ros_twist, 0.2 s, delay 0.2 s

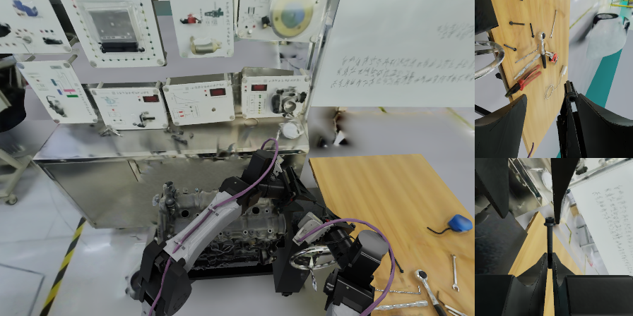R 302 -301 289, 98 18 -13, 20 -51 84, 5. L 337 -253 287, 16 -88 -44, -4 -46 89, 54. Camera -50 -34 888, 70 -4 -72, -7 -100 -1

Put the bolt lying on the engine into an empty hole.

right_twist: {linear: {x: 0.000, y: 0.000, z: 0.000}, angular: {x: 0.00, y: 0.00, z: 0.00}}
right_gripper: {position: 0.000}
left_twist: {linear: {x: 0.001, y: 0.002, z: -0.001}, angular: {x: 0.01, y: 0.01, z: 0.01}}
left_gripper: {position: 0.054}
